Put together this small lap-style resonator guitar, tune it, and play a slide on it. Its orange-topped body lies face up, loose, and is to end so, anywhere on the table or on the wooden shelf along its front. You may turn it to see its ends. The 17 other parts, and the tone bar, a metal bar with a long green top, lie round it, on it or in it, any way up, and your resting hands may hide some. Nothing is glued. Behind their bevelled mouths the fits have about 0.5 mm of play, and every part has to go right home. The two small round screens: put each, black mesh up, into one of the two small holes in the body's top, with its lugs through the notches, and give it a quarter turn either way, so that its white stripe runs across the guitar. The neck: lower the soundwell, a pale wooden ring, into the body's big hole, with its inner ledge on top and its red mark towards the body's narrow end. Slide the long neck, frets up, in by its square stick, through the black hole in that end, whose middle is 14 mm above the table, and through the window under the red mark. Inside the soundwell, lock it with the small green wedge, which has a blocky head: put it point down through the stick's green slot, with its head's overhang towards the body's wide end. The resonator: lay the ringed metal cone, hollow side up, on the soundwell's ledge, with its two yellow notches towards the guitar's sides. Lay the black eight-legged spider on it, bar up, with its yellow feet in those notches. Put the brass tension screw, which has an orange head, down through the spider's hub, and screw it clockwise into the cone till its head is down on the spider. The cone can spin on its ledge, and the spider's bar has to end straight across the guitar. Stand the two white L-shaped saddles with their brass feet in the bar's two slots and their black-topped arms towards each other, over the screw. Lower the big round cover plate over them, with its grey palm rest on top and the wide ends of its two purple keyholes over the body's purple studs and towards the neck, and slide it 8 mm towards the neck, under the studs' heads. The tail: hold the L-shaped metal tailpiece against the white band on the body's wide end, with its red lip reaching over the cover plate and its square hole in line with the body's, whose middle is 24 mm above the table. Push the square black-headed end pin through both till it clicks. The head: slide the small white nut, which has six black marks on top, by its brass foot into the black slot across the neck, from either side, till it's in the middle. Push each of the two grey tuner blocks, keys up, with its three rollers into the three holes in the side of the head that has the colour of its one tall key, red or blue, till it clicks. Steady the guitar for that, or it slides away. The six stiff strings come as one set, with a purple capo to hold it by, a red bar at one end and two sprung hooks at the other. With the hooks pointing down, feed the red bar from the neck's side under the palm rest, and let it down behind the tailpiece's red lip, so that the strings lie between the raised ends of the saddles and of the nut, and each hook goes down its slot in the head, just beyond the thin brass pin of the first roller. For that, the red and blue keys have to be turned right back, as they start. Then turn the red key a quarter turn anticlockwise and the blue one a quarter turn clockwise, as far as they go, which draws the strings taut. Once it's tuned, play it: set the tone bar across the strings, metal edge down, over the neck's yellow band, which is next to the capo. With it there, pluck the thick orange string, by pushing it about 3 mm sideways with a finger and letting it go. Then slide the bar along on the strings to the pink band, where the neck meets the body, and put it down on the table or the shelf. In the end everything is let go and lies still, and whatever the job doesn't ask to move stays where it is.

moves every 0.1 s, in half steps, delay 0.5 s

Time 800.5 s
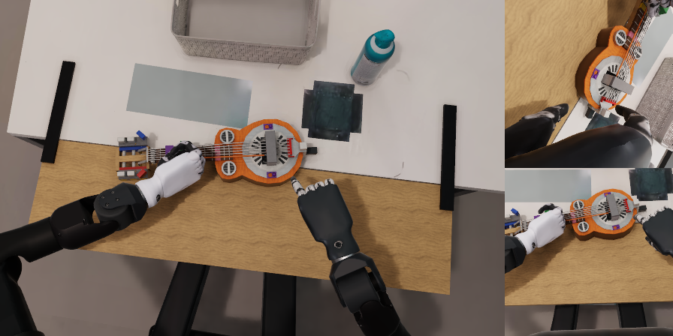C579 R525722278472586543456449574056e574731197 L464738303484575564598517504015e386699243

R531506490
R525506491
R521506491
R519506493
R519506493
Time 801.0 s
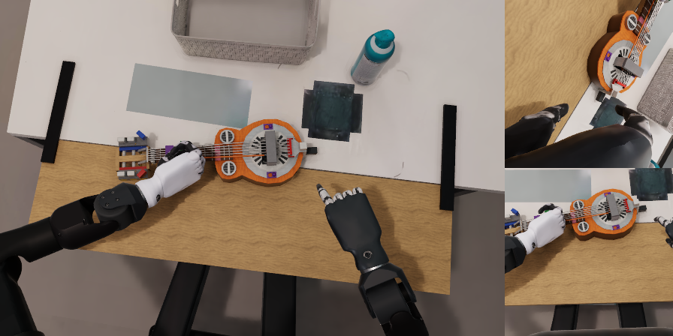C579 R537721274473586544456449574056e583728189 L464738303484575564598517504015e386699243

R519504491e522482485
R515504494e521482487
R512506496
R504508497
R501506496
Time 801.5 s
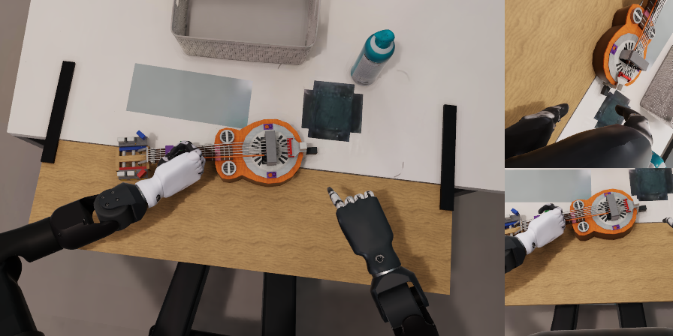C579 R541721273474586544456449574056e586726185 L464738303484575564598517504015e386699243

R502506498
R500504498
hold
hold
hold
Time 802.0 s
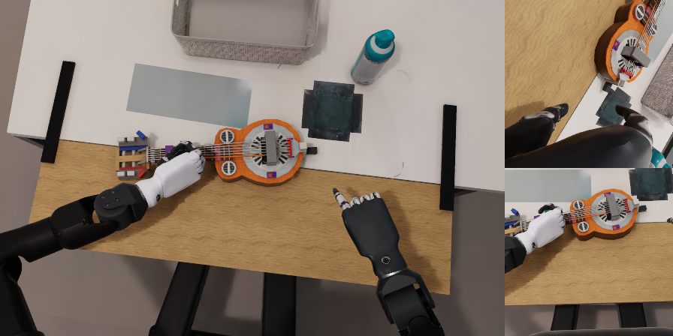C579 R544721272474586544456449574056e589723184 L464738303484575564598517504015e386699243

hold
L500500500500500500483
L500500500500500500483
L500500500500500500490
L500500500500500500490
L500500500500500500490
hold
